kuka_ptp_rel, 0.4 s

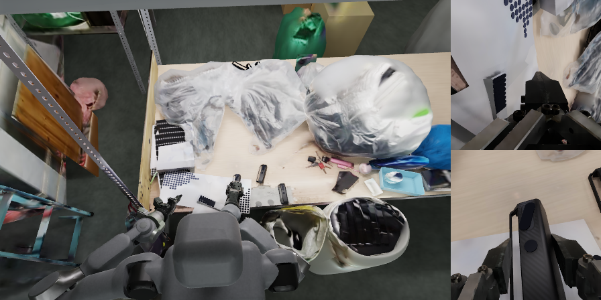R joints -55 69 -13 113 54 -25 73, 494 -118 54, 79 -16 -59, -20 -98 0, 42. L joints 83 -17 -15 -136 -143 -20 -24, 396 171 141, 72 -38 -58, 51 -28 81, 0. Camera -85 -31 1395, 51 -2 -86, -3 -100 0

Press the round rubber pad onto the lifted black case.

R: PTP_REL {A1 -0.77, A2 -19.28, A3 1.50, A4 5.89, A5 5.21, A6 -0.84, A7 -21.64}
R: GRIP(31.7)
L: PTP_REL {A1 -20.93, A2 -14.14, A3 13.68, A4 1.89, A5 8.37, A6 6.53, A7 -18.22}
